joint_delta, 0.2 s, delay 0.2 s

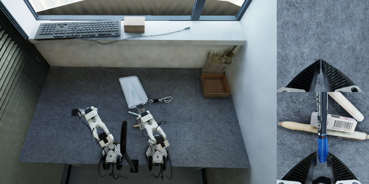R joints -27 -24 42 77 -92, 115 -64 43, -7 -6 -100, 40 -91 3, 11. L joints -36 -18 24 70 -31, 167 223 79, 21 12 -97, 98 1 21, 0. Camera -154 -37 927, 48 2 -88, 1 -100 -2

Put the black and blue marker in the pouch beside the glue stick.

R505771260481507489 L498485492498498500
